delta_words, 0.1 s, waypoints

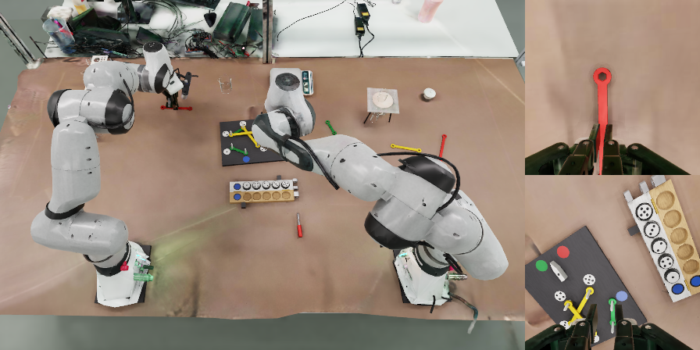R 14 1093 705, -13 99 11, -41 4 -91, 23. L -391 1271 990, 0 100 1, -5 1 -100, 9. Camera 1286, 0 89 45, 100 0 0

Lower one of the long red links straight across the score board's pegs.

R right 0 tipaway 0 close 1 L left 1 up 1 ccw 1 close 9
